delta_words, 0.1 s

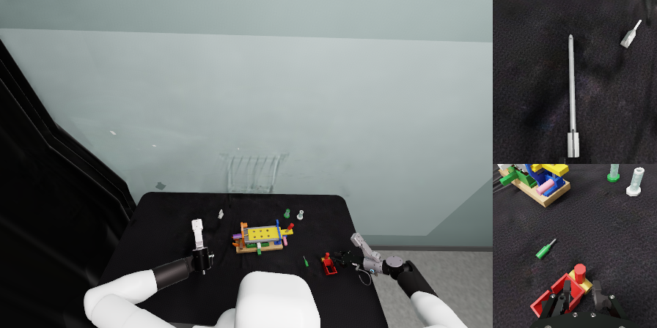R 453 1122 496, -67 59 45, 63 12 77, 27. L -173 1129 496, -12 88 46, 97 0 24, 32. Camera 1197, 2 71 70, 100 -3 0

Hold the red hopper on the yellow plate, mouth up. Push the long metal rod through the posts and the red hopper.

R tipaway 0 open 1 L left 4 down 5 tipaway 0 open 1
